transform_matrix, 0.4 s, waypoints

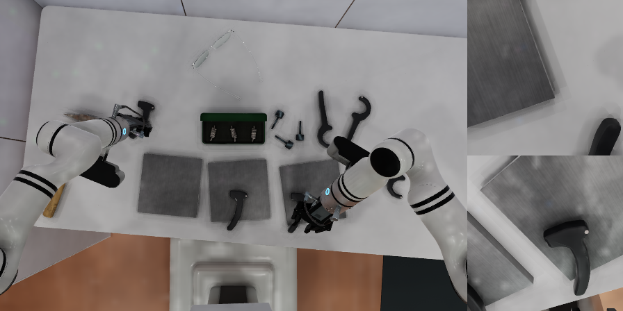R 187 -163 81, -45 28 -85, -53 -85 0, 26. L 443 228 15, 25 -12 -96, 43 90 0, 16. Camera 303 -5 868, 6 0 -100, -2 -100 0
right matrix: 0.721 -0.526 -0.451 0.187 -0.445 -0.850 0.281 -0.163 -0.532 -0.002 -0.847 0.081; gripper: 0.026
left matrix: -0.866 0.432 0.251 0.443 0.416 0.902 -0.117 0.228 -0.277 0.003 -0.961 0.015; gripper: 0.016

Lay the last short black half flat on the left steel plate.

right matrix: 0.721 -0.525 -0.452 0.187 -0.444 -0.851 0.281 -0.163 -0.532 -0.002 -0.847 0.081; gripper: 0.028
left matrix: -0.868 0.429 0.251 0.439 0.413 0.903 -0.119 0.229 -0.278 0.000 -0.961 0.070; gripper: 0.000
